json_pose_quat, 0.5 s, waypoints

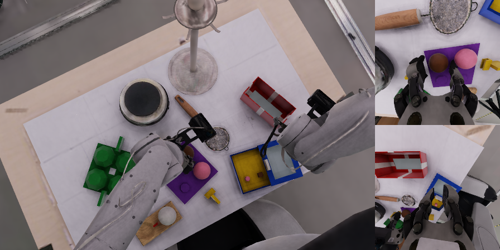R 218 -280 105, 8 -23 -97, -94 -35 0, 20. L 323 -20 25, 4 -29 -96, -99 -16 0, 56. Camera 230 20 1024, 16 -8 -98, -46 -89 0
{"right": {"position": [0.218, -0.280, 0.105], "rotation": [0.071, 0.814, -0.568, 0.100], "gripper": 0.020}, "left": {"position": [0.323, -0.020, 0.025], "rotation": [0.096, 0.752, -0.642, 0.112], "gripper": 0.056}}

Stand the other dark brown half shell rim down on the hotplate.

{"left": {"position": [0.323, -0.020, 0.022], "gripper": 0.039}}
